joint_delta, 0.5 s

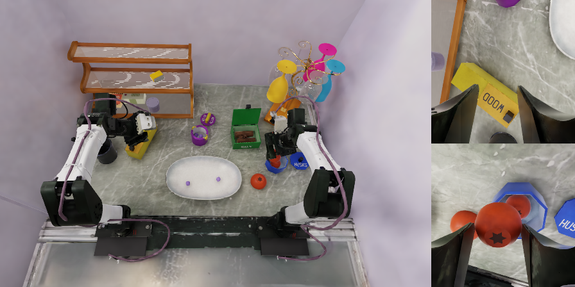R joints -2 84 59 -46 -12 -17, 287 -288 96, 31 21 -93, 31 -95 -11, 57. L joints 3 79 68 -53 41 76, 318 235 187, 36 -66 -67, -93 -25 -26, 47. Camera -156 5 976, 48 -4 -87, 0 -100 5

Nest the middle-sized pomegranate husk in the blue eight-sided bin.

R486492474527568483487 L664661718197173755499
